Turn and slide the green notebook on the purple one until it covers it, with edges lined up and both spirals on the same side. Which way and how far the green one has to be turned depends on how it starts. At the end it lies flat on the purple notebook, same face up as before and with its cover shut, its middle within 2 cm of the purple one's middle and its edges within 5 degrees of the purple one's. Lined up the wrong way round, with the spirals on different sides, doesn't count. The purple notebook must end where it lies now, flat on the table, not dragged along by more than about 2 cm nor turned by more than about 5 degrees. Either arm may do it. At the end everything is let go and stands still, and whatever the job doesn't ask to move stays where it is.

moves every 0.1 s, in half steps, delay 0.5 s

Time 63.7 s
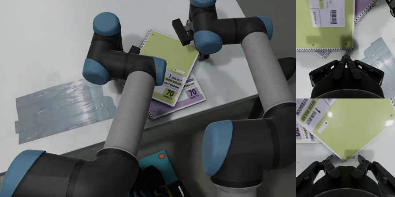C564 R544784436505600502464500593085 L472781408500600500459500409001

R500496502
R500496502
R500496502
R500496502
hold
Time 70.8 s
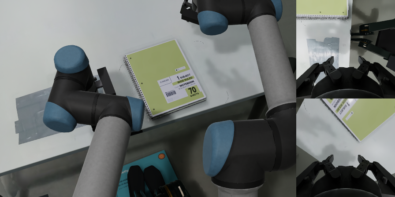C564 R546759447507599516408500539085 L459757358506600493535491407085

hold
hold
hold
hold
hold
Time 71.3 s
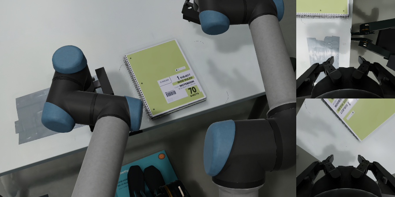C564 R547759447507599515408500540085 L458757358505600493535491407085

hold
hold
hold
hold
hold
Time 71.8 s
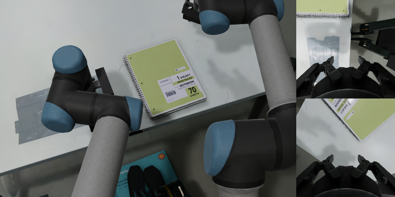C564 R547759447507599516408500540085 L458757358505600493535491407085

hold
hold
hold
hold
hold
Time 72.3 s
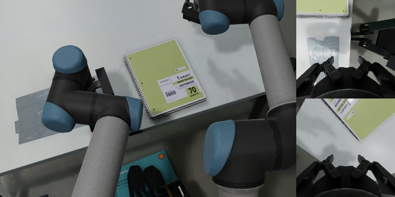C564 R547759447507599516408500540085 L458757358505600493535491407085

done
